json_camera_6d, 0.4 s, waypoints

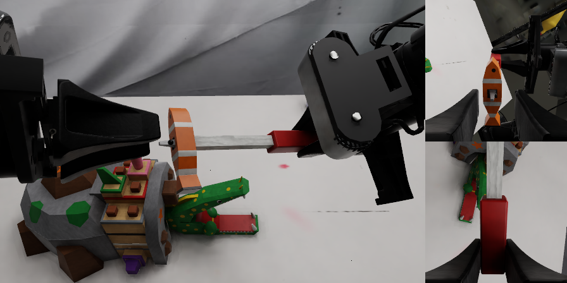R 105 -2 313, -39 37 84, -17 -93 33, 20. L -64 -5 235, 89 -1 45, 42 -35 -84, 32. Camera 471, -5 -73 -68
{"right": {"position": [0.105, -0.002, 0.313], "rotation": [-0.904, 0.013, -0.428, -0.168, -0.931, 0.326], "gripper": 0.020}, "left": {"position": [-0.064, -0.005, 0.235], "rotation": [-0.168, -0.935, 0.311, 0.418, -0.353, -0.837], "gripper": 0.032}}

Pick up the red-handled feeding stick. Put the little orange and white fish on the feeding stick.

{"right": {"position": [0.105, -0.002, 0.313], "rotation": [-0.903, 0.014, -0.429, -0.169, -0.931, 0.324], "gripper": 0.008}, "left": {"position": [-0.075, -0.001, 0.233], "rotation": [-0.164, -0.934, 0.319, 0.425, -0.358, -0.832], "gripper": 0.032}}
